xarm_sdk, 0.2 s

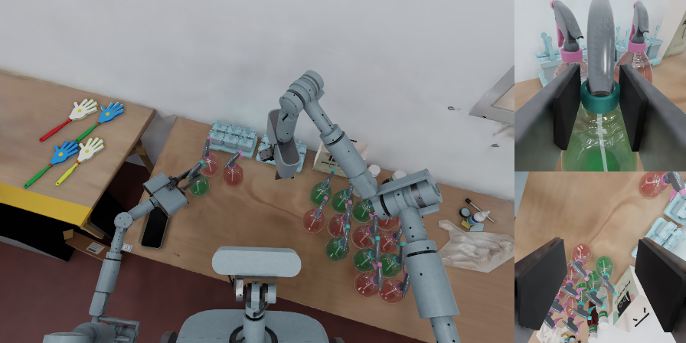R 522 -52 451, 3 2 -100, 96 27 3, 54. L 633 245 136, 69 -70 -17, -71 -70 0, 29. Camera 74 8 1336, 44 0 -90, 3 -100 2
right.set_servo_cartesian([522.3, -52.0, 451.4, 178.0, -0.7, 105.8])
right.set_gripper_position(526)
left.set_servo_cartesian([633.1, 244.5, 136.3, -179.0, -80.5, -46.3])
left.set_gripper_position(284)

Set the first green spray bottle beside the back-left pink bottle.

right.set_servo_cartesian([542.9, -94.8, 406.5, 176.8, 0.3, 115.2])
right.set_gripper_position(536)
left.set_servo_cartesian([633.1, 244.5, 136.4, -179.3, -80.5, -46.0])
left.set_gripper_position(0)
